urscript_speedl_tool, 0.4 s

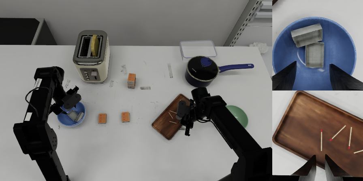R 216 853 325, -35 93 10, 29 1 96, 12. L -309 817 371, 12 99 -12, -65 -1 -76, 47. Camera 902, 0 87 50, 100 -1 0

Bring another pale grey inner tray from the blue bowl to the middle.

speedl(in_tool([0.000, 0.000, 0.000, 0.00, 0.00, 0.00]), a=5) # right
rq_move(222) # right
speedl(in_tool([0.000, 0.001, -0.001, -0.01, -0.01, 0.00]), a=5) # left
rq_move(120) # left
